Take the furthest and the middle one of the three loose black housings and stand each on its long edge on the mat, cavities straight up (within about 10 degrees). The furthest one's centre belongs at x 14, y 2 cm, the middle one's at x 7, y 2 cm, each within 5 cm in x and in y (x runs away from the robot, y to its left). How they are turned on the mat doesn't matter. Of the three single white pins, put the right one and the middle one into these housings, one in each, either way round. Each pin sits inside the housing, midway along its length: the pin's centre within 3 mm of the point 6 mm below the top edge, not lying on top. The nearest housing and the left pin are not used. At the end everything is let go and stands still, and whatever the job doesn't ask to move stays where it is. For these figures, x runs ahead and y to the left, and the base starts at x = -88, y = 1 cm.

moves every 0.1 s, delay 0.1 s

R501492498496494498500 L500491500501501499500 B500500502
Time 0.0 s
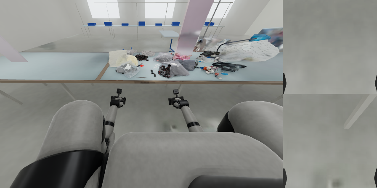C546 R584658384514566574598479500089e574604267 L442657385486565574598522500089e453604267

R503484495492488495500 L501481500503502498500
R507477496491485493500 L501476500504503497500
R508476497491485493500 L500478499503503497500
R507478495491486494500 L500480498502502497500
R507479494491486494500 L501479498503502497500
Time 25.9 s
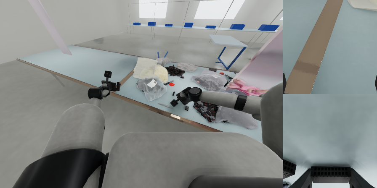C546 R585635352538591516461500592037e608549274 L440606380515544588599500483089e440605257

R498485502498505518490
R495491501497505518490
R494495502498505518490
R493499504498505518490
R494501504497506518490
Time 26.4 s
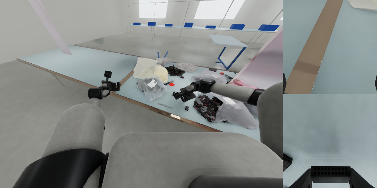C546 R582628354504599510473491596037e611544270 L440606380515544588599500483089e440605257

R492501505498506518490
R490501506498505519490
R489501506498505519490
R489500507498506519490
R486500506498505519490
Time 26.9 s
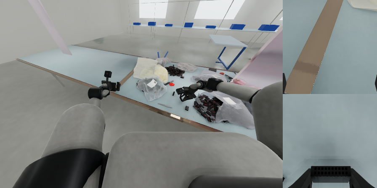C546 R578628356473596507486489598037e612547270 L440606380515544588599500483089e440605257

R488500507498505519490
R488500507498505519490
R488500507498505519490
R487500506498505519490
R487500506498505519490
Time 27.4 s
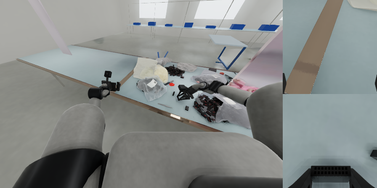C546 R573628360444583508499490599037e610555272 L440606380515544588599500483089e440605257

R487500506498505519490
R488500506498505519490
R489501506498505520490
R490502505498505519490
R492501503498503512490
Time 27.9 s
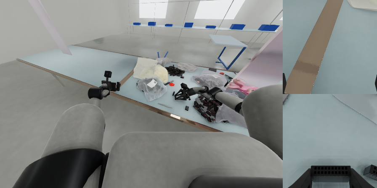C546 R568629363421561512512496599037e607565273 L440606380515544588599500483089e440605257

R495501501499502508490
R498501503500503509490
R500501503500503509490
R499505500500501506490
R498504500501500503490
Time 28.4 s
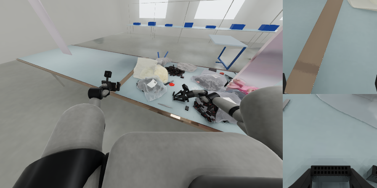C546 R567631364414550514516500599037e604571274 L440606380515544588599500483089e440605257

R499499502
hold
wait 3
R500500501
R500501501
hold
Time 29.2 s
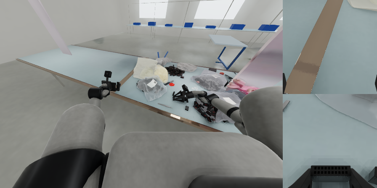C546 R567632364413547515516500599037e603572274 L440606380515544588599500483089e440605257

hold
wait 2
R501501500500500500514
R501501499499500500511
R501501500499500499510
hold
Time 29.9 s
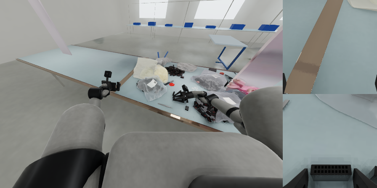C546 R567633364413547515516500599046e602573274 L440606380515544588599500483089e440605257

hold
hold
hold
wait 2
R505491500499507500500
R509484499498514499500
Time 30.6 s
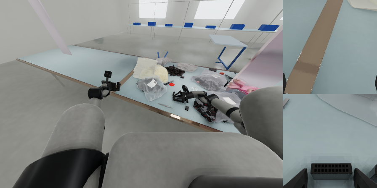C546 R566633364413547516518501598046e603572274 L440606380515544588599500483089e440605257

R515482499499517498500
R518486500498517497500
R514493501500517498500
R511496504503517498500
R510498505504518498500
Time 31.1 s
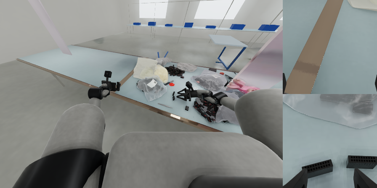C546 R572625366421549538543500590046e612562266 L440606380515544588599500483089e440605257

R510498505504518497500
R510498506504518497500
R511497507505518498500
R510498507505518498500
R509499506504518498500
